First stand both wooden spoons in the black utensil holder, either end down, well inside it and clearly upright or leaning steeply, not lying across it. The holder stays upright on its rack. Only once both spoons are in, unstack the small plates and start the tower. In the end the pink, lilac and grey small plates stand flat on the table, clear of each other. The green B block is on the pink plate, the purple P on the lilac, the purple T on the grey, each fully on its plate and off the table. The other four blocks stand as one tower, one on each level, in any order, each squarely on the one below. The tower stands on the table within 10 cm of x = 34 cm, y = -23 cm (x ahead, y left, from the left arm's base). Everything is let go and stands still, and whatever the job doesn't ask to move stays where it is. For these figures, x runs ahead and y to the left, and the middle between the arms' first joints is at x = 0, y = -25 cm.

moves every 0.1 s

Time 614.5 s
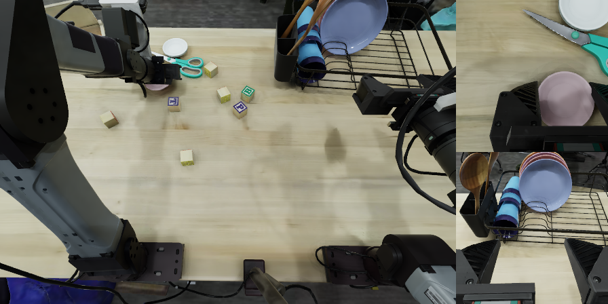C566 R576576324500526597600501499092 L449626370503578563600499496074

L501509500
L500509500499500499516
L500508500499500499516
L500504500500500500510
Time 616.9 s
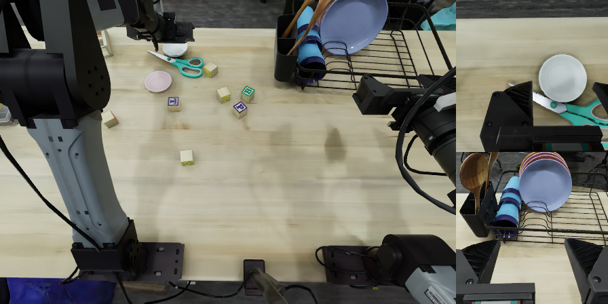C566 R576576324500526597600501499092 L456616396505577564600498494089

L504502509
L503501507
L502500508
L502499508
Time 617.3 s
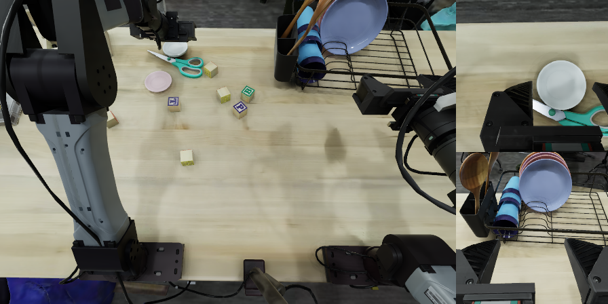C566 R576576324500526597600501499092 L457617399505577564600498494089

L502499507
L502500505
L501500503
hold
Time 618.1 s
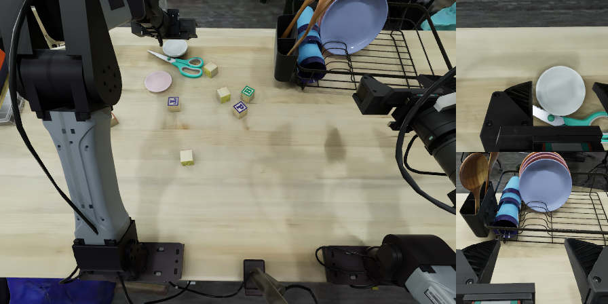C566 R576576324500526597600501499092 L457617401505577563600498495089

L501500499
L500502499
hold
hold
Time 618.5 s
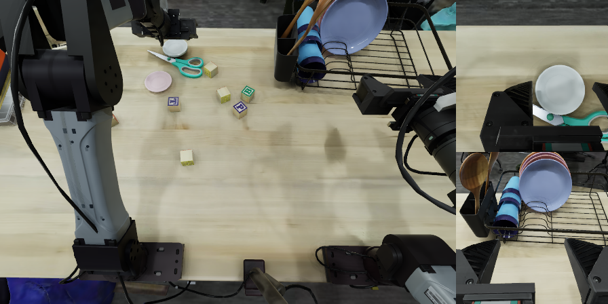C566 R576576324500526597600501499092 L458617400504578562600498496089

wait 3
L501505502
L502511504
L503516506
L503517508
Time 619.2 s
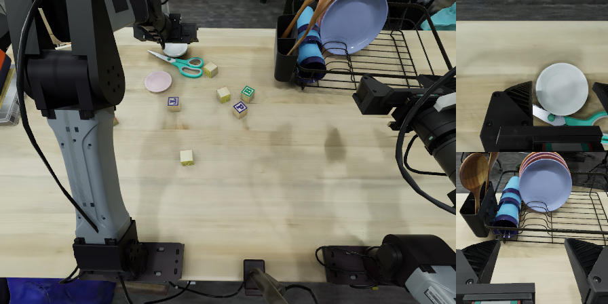C566 R576576324500526597600501499092 L458620400504579561600498496089

L503513509
L502507510503500500500
L501501511504500500500
L501499511505500500500
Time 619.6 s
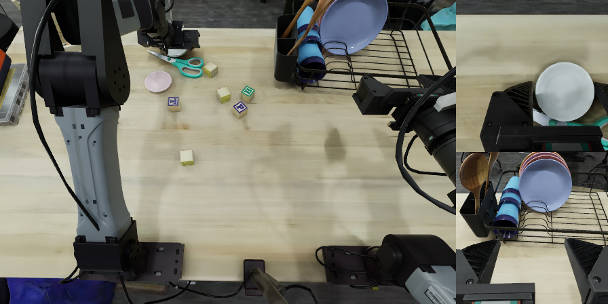C566 R576576324500526597600501499092 L458626401504580560600498496089

L501498509504500500500
L501499508504500500500
L501500507503500500500
L501499506503500500500
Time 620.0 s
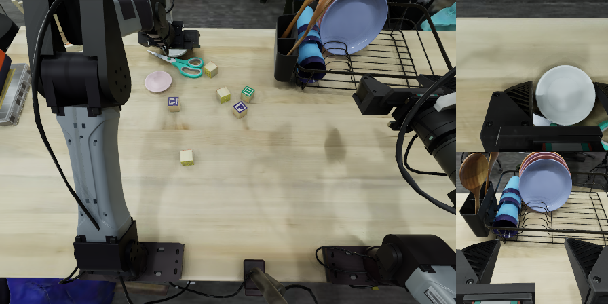C566 R576576324500526597600501499092 L458627402504580560600498496089

L501498506
L501497506503500500500
L501497506503500500500
L501497506503500500500
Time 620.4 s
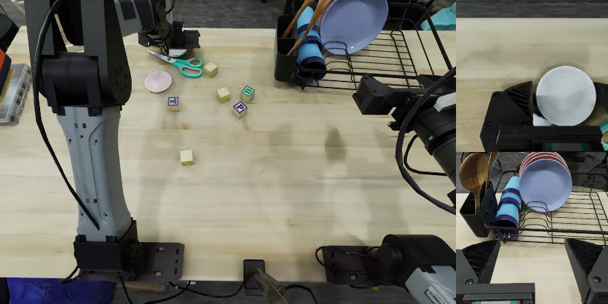C566 R576576324500526597600501499092 L458627402504579561600498496089

L501497504503500500495
L501497503502500500495
L501498501501500500494
L500500499500500500494
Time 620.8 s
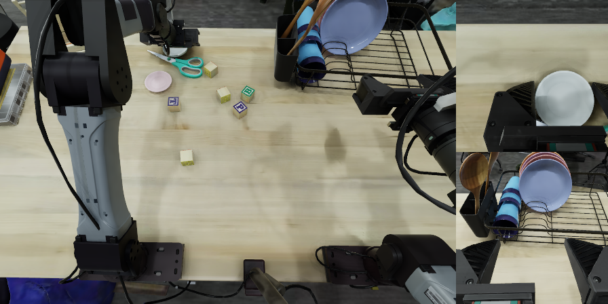C566 R576576324500526597600501499092 L458626403504578563600499496082

L500501499499500500494
L500501499499500500494
L500501498499500500494
L500501498499500500494
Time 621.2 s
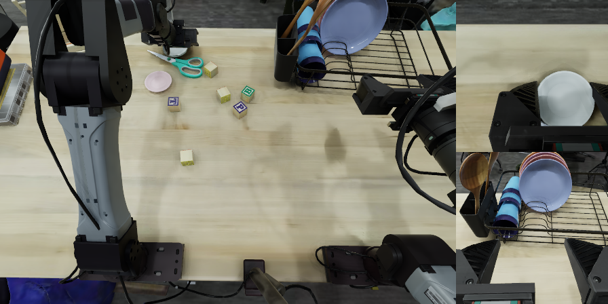C566 R576576324500526597600501499092 L458626404504578563600499496075

L500501498499500500494
L500501498499500500495
L500501498499500500495
L500492498499500500507
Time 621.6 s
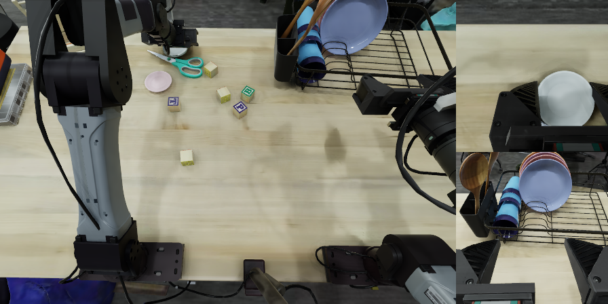C566 R576576324500526597600501499092 L458626404504578563600499496074

L500483498
L498468497
L497453497
L488453491
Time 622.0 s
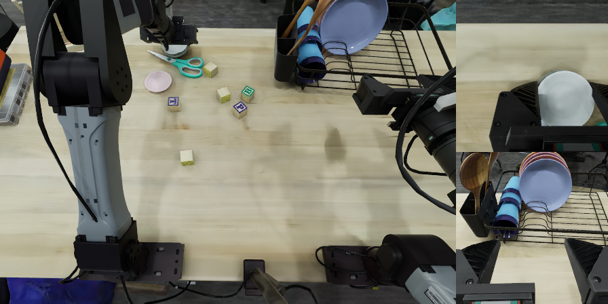C566 R576576324500526597600501499092 L458623403504580560600499496074

L479454485
L470461478503501500500
L461471472503501500500
L460481471503502500500
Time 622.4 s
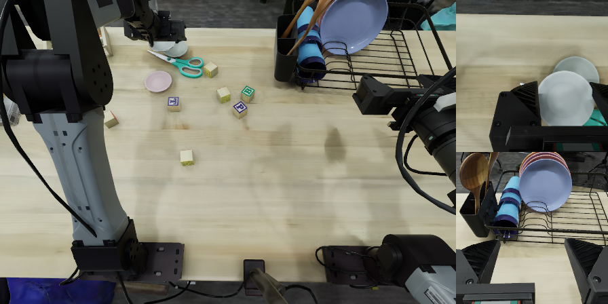C566 R576576324500526597600501499092 L449617395502581559600499499074

L463485474504503500500
L468483477506504500500
L469479479507504500500
L479474488508504500500
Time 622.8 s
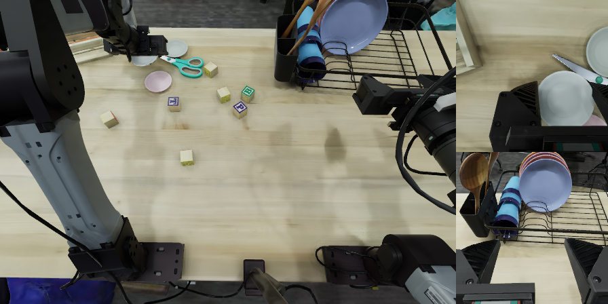C566 R576576324500526597600501499092 L437620385501583556600499500074

L478477490509504500500
L478482489508505500500
L478489484507505500500
L477489485506504500500
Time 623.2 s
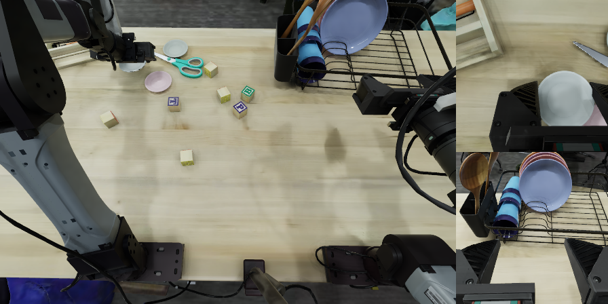C566 R576576324500526597600501499092 L429622380502582557600498500074

L482488490507504501500
L489485495508505501500
L493484498508505501500
L494484498507504500500
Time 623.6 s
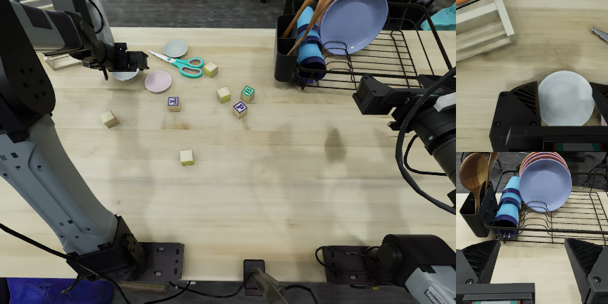C566 R576576324500526597600501499092 L425624376502582558600498499074

L494484499507503500500
L494484498507503500500
L495485498506503500500
L497483499506503500500
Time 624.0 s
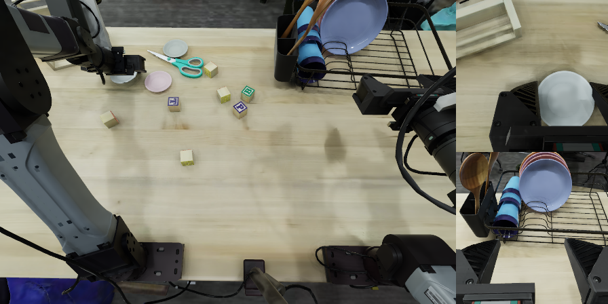C566 R576576324500526597600501499092 L422626375502581558600498499074

L497482500506503500500
L497484499506503500500
L498484499506503500500
L498483500506503500500
